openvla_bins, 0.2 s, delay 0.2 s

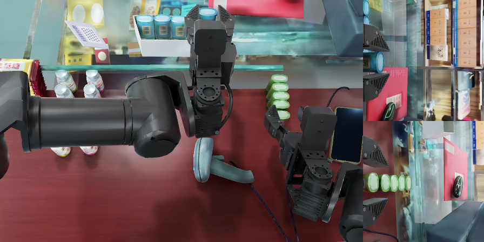R 239 -20 825, 2 -54 84, 100 5 1, 55. L 54 -218 740, 0 -78 62, 100 1 2, 39. Camera 868, 2 -37 -93

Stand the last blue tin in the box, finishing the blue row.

128 128 128 128 128 128 132 133 123 131 128 128 128 66
